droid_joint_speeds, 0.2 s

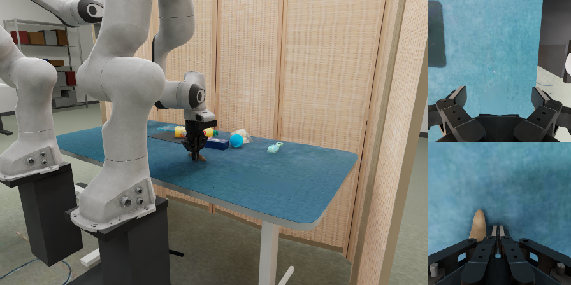R joints 2 15 8 -153 -8 167 74, 399 -162 21, 0 0 -100, -98 18 0, 1. L joints 0 -41 0 -152 -1 112 46, 332 252 322, 0 -2 -100, -100 -1 0, 85. Camera -459 -858 400, 79 55 -28, 58 -82 0

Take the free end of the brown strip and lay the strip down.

[-0.04, -0.21, 0.08, -0.04, 0.13, -0.18, -0.09, 1.00, 0.00, 0.00, 0.00, 0.00, 0.00, 0.00, 0.00, 0.00]
